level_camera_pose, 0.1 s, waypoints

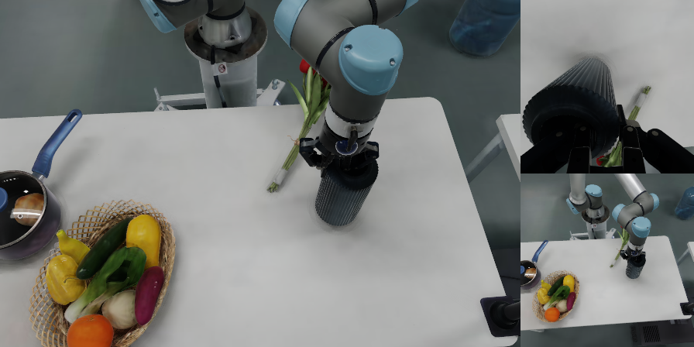R 137 680 367, 0 100 1, -100 0 7, 26. Camera 858, 1 88 47, 100 -1 0
R534670342500600501400500507026

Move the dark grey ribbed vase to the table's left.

R534666342500600501400500507000
